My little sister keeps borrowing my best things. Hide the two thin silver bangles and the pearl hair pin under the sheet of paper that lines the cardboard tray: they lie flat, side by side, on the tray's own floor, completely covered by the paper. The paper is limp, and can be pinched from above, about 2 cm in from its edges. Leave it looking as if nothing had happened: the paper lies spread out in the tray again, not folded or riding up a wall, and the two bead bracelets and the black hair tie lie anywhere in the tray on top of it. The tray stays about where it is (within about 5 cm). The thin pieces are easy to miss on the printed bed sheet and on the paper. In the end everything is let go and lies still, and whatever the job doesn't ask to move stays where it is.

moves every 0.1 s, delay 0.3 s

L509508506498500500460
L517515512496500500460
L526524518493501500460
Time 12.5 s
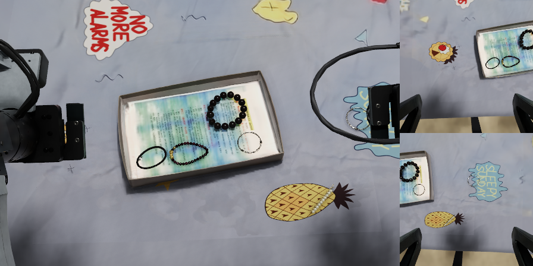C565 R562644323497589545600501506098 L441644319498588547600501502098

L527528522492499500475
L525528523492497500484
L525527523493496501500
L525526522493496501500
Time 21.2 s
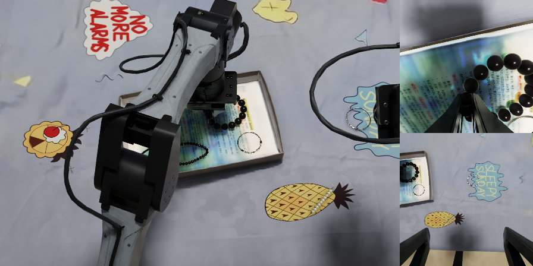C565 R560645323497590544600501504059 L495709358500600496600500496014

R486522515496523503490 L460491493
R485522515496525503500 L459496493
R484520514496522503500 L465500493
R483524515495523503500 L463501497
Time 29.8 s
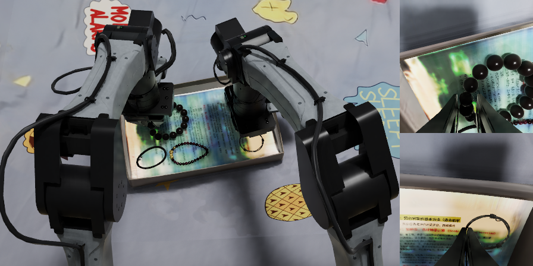C565 R513709346501600493526493404003 L467711353501600497600499495022

R547467503 L508457490497497497500
R550474506 L519467487496495496500
R547476509504498501497 L532476485495494495500
R544477511505497501497 L542482486496494494500
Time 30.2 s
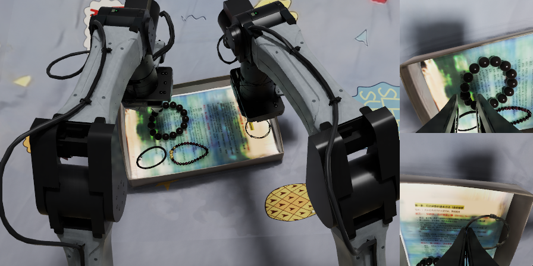C565 R520698348501600492525492403003 L467699356501600501600499496022

R545477512506497501497 L547489487496494494500
R546478512506496501497 L546496489496494494500
R546478512506496501497 L544501491495493495500
R546479513506496500497 L544506493495493495500
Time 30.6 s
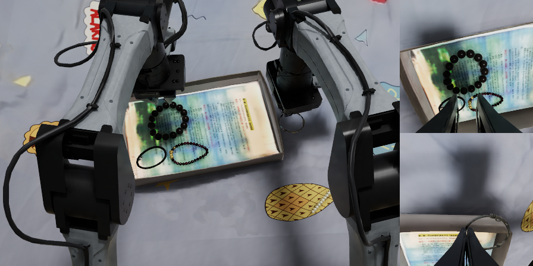C565 R535698351501599490523490403003 L478692355506600501600494499022

R546481513506496500497 L545509493494492495500
R545484513505496500497 L545509492494493495500
R532488509503497500497 L546508493495493495500
R518492506502497500497 L546507494495493495500
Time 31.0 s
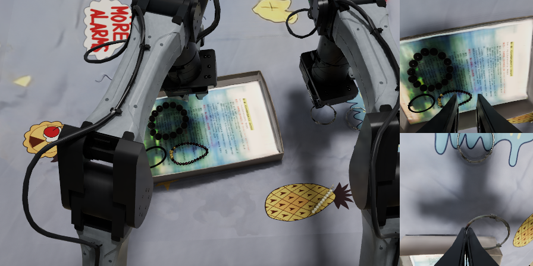C565 R547696354500600492524492403003 L490690355510599502599490502022

R506495503501497500497 L544507494495493496500
R501494502501497500497 L543514494495492496500
R501494503502498500497 L540519492494492496500
R501494504502498500497 L536523492494492495500
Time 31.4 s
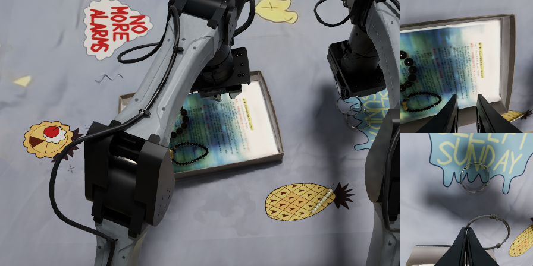C565 R557694356500600494524494403003 L505690356515599503599484506022

R501494504 L526519497496493496500
R501495503 L517521500497495497500
R501498501 L509524500498496498500
L506529499497497498500
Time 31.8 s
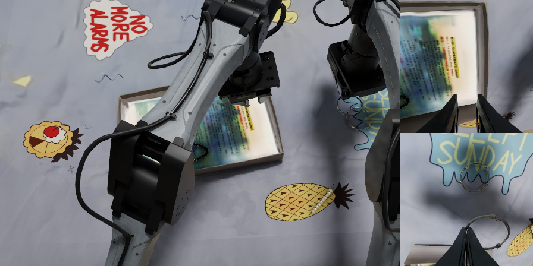C565 R557693356500600494525494403003 L517693354519598500597481512022

L505530496496498499500
L506522498498498498500
L506518499
L505518497
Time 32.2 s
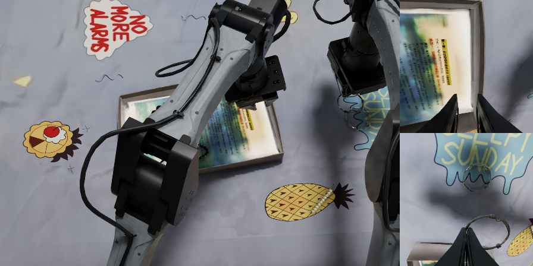C565 R557692357500600495526495404003 L519700354520598500597480516022

L505516496
L505515496499499498500
L505515495
L504511494
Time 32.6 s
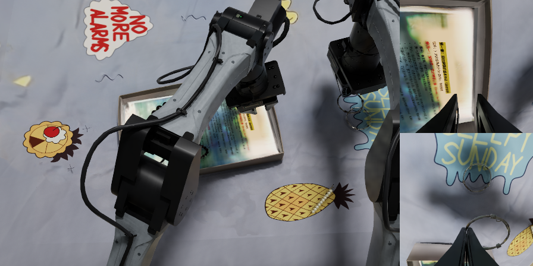C565 R557692357500600495526495404003 L520703355521598501596479517022

L505504496
L504502496
L503502494
L503503494
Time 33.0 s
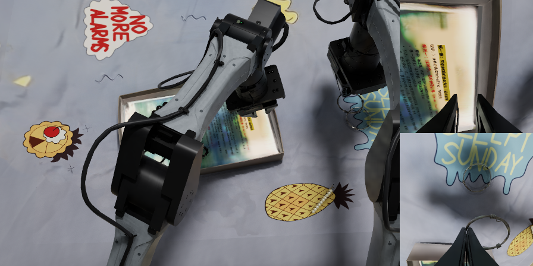C565 R557692357500600495526495404003 L520706355522598501596479518022

L503503494
L502501494
L502499496
L501498498
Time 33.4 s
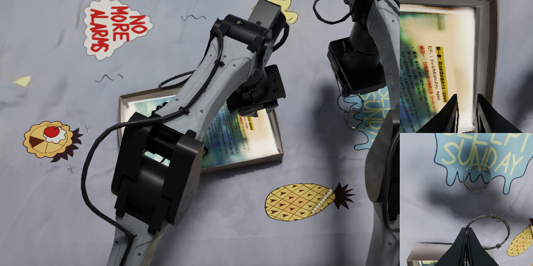C565 R557692357500600495526495404003 L520707355522598501596478518022

L500496501
L500496501
L500496501
L499496501
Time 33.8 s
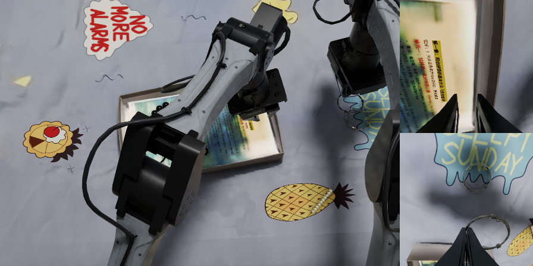C565 R557692357500600495526495404003 L521708354522597499596478518022

L499497501
L499498501
hold
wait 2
L499506500
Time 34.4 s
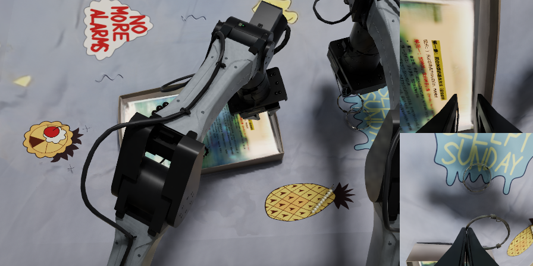C565 R557692357500600495526495404003 L521707354523597500596477518022

L500510500
L500513499499500500500
L500510500
L501510501
L501512501
L500514500
L500515500
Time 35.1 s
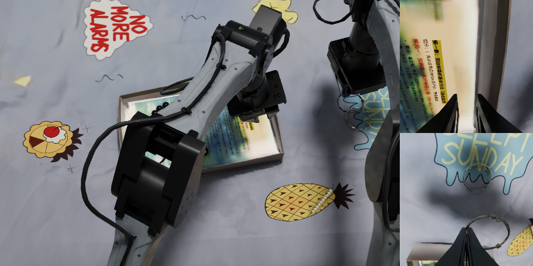C565 R557692357500600495526495404003 L521709353523597500596478518022

L500514500
L501511501
L500509500
L500508500
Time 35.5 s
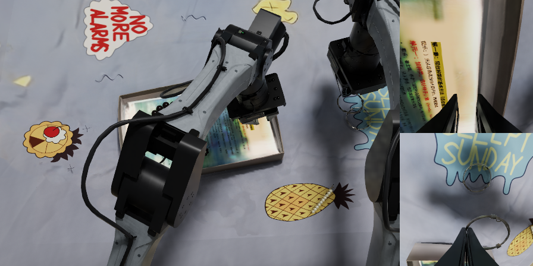C565 R557692357500600495526495404003 L521711353523597500596477518022

L500508500
L500507500
L500507500
L500507500
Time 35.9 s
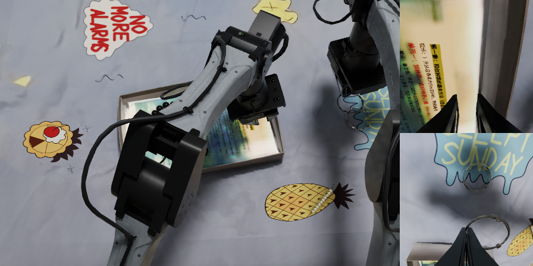C565 R557692357500600495526495404003 L521712353523597500596477518022

L500507499
L500506499
L500506499
L500506499
L500506499
L500506499
L500506500
L500505500
L500505500
L500505500
L500505500499500501485
L500505500499500501485
L500504500499500501493
L498503499
L498503499
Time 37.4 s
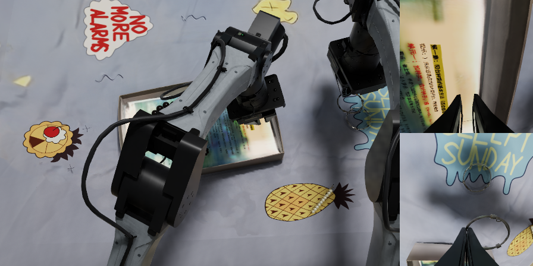C565 R557692357500600495526495404003 L521712353524597500596477518011

L498503499
L498503499
L498503499
L498503499
L498503499
L498503499
L498503499
L498503499
L498503499
L499492498499500501500
L500481497
L499468497500501497500
L498456498501502494500
L494447500502503486500
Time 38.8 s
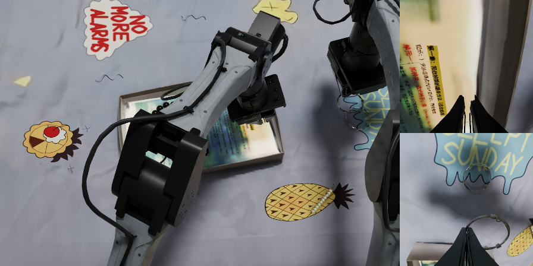C565 R557692357500600495526495404003 L521712354524597500595476518008

L491436505505503479500
L483429508507502474500
L479430507508502472500
R486500497 L477437504508503471500
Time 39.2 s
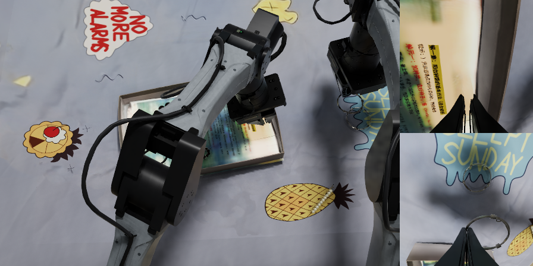C565 R557692357500600495526495404003 L522710352530595496594471517008

R472500494 L477444501508504470500
R460500491 L478451497509504472500
R452495491 L478453496509504474500
R452490492504501500498 L480454496510504476500
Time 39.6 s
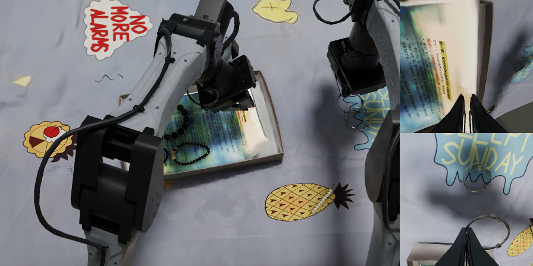C565 R555693356500600494526494404003 L512696354555584499582446519008

R468488495504503500498 L489457498510504482500
R469490494503504500498 L485460496510502483500
R466492493503504500498 L480460494510501482500
R459492491502503500498 L472459492510499481500
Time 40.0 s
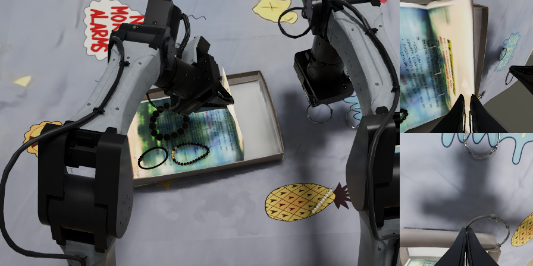C565 R540694353501600493529493405003 L503692353571571501569430519008

R466492491 L477461496510499485500
R466491492502502501498 L477463496511499484500
R466491492502503501498 L476464495511499483500
R460492491502503501498 L470466492510498481500
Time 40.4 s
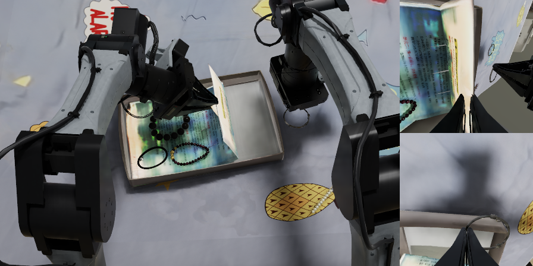C565 R531695351501600493528493404003 L496689352579561504559422520008

R466492492502502501498 L474467495510498485500
R469502494502502501498 L488468495509500490500
R473514495501504501498 L501469494508502494500
R473522496501504501498 L506471493507503496500
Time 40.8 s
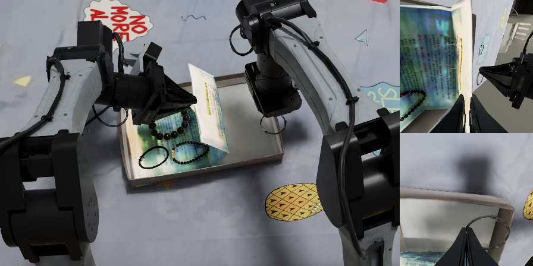C565 R518694347502600494529493405003 L485687352587548512545413519008

R480520495 L505473493506502497500
R486523497 L505474493505502497500
R494526500 L504477494504502498500
R497528500 L503485495502501498500
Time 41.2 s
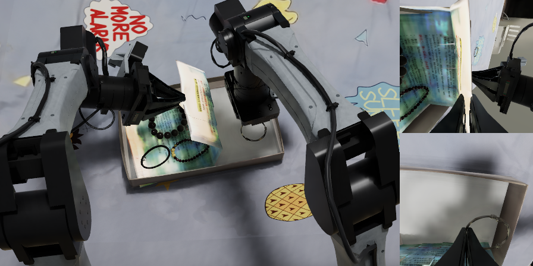C565 R511698345502600496527495404003 L484685352588545513543411516008

R497525500 L501494498
R497522501 L500498501
R497519500
R497517500
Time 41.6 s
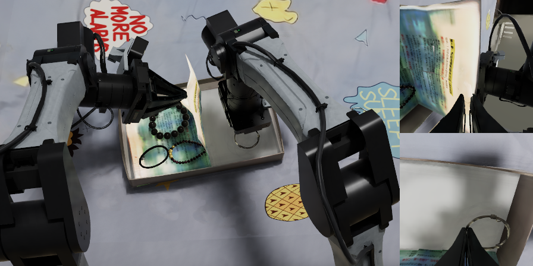C565 R511703345502600496526496404003 L485680350590542513541410512008

R498517498
R498517497
R498517497
R498514497
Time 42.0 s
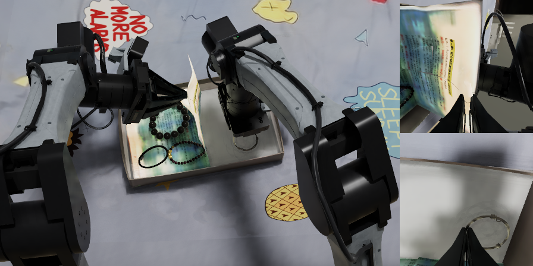C565 R510707346501600497526497403003 L485679350590542513541410512008

R498511497
R499509496
R499508496
R499508495
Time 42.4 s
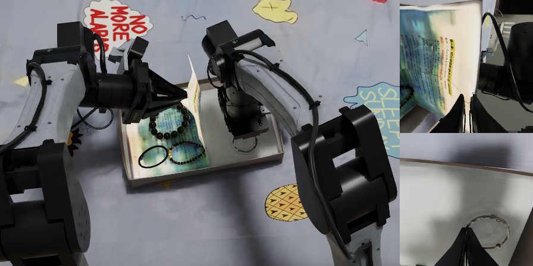C565 R510710346501600497526497403003 L485679350590542513541410512008

R499508495
R499507495
R499504497
R498501498
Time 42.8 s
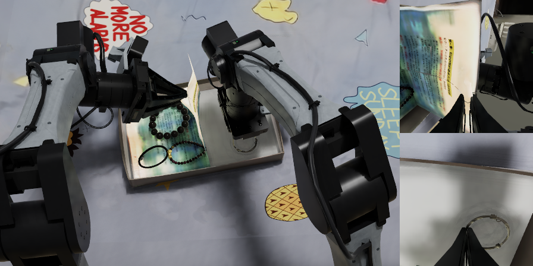C565 R510710346501600497526497403003 L485679350590542513541410512008

hold
hold
hold
hold
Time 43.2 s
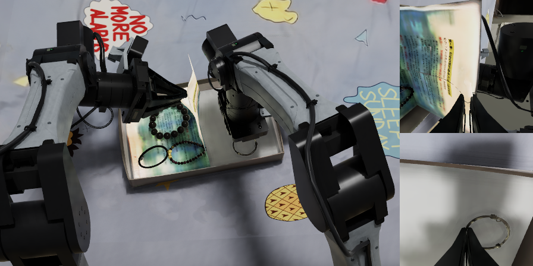C565 R510712345501600495525495403003 L485679350590542513541410512008

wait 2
R500499500500500500522
R501500500500500500522
R500499500500500500516
hold
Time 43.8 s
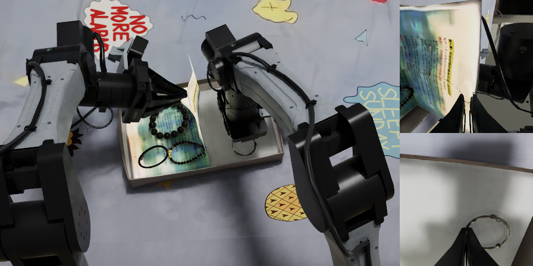C565 R510712345501600495525495403005 L485679350590542513541410512008

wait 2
R501487500
R501475500
R503455499501495500500
R505440497502491500500
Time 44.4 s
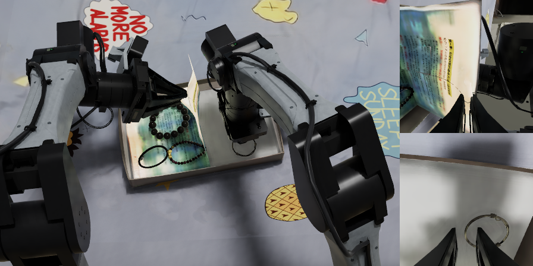C565 R510712345501600495525495403023 L485679350590542513541410512008

R516445485501487500500
R527452474502485500500
R531464471501485499500
R535477470501486499500
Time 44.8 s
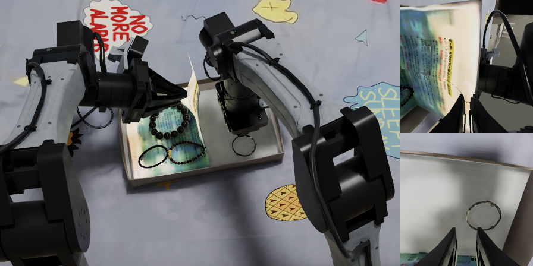C565 R510703346501600495529495404023 L485679350590542513541410512008

R537487473502486499500
R537493473503487499500
R536491478506487500500
R535489481508486500500
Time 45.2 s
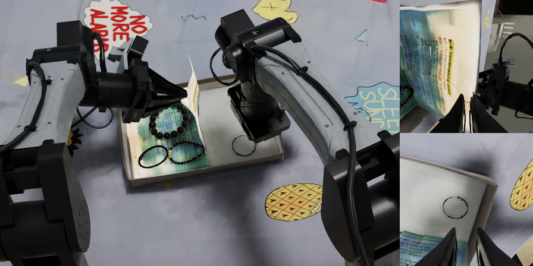C565 R519694334502600493543493410023 L485679350590542513541410512008

R533490483508486500500
R534491482507486500500
R535493481507486499500
R534494481507486499500
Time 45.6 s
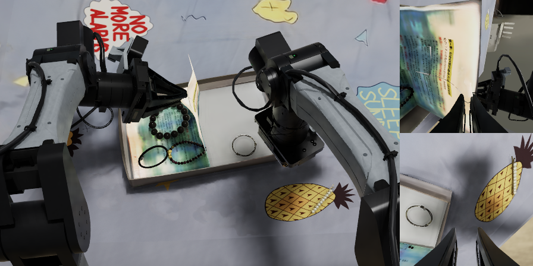C565 R528693325502600493551493414023 L485679350590542513541410512008

R532504482507484499500
R529512486507483499500
R526517488506483499500
R517510498507487499500
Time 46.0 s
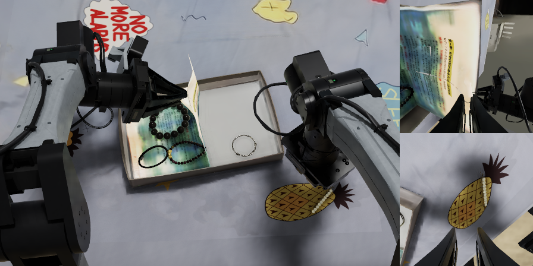C565 R539693315501600495561495421023 L485679350590542513541410512008

R510509507508490499500
R505511511508492499500
R505514509507494499500
R505513509506496499500
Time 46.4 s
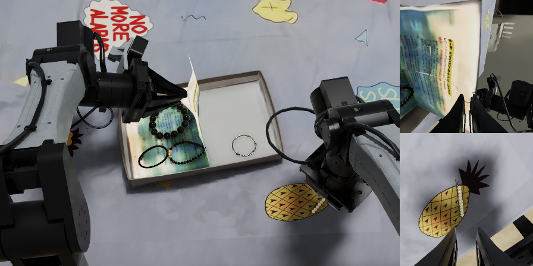C565 R545698310501600495571496429023 L485679350590542513541410512008

R505510510506497499500
R505508510506497499500
R505509509505498499500
R506509508504498498500
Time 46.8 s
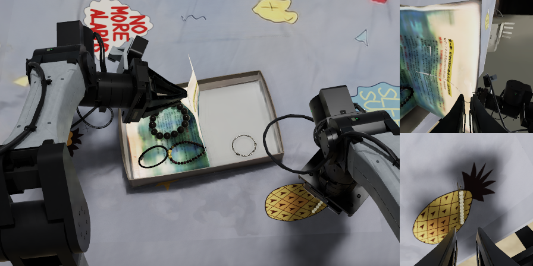C565 R545703310501600497574497432023 L485679350590542513541410512008

R506509507504498498500
R506508507504498498500
R505505507504499499500
R505502507504499499500
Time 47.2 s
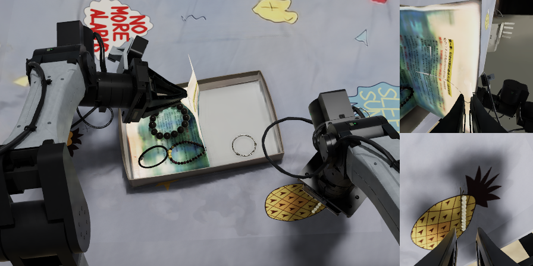C565 R545706310501600498575498434023 L485679350590542513541410512008

R505501507503500499500
R505501506
R505501505
R505500505503500499500
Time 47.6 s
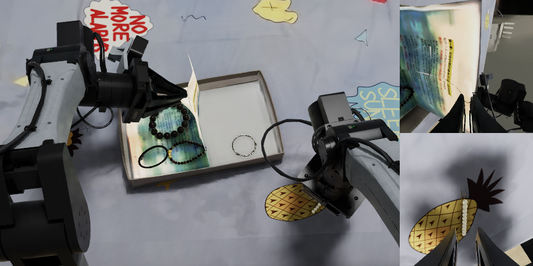C565 R545707311501600500576499435023 L485679350590542513541410512008

R504500504
R503499503
R502499502
R501498501
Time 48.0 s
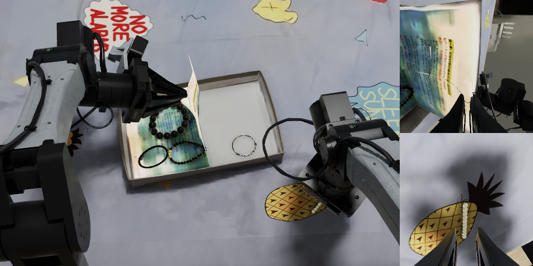C565 R546708312502600500575499434023 L485679350590542513541410512008

hold
hold
hold
R498504500
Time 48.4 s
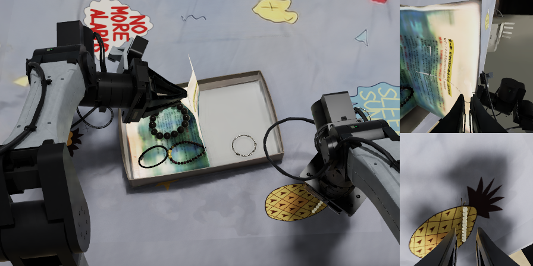C565 R546708312502600501576499435023 L485679350590542513541410512008

R496509501500502500500
R495512501
R496510502
R496511502
R496512501
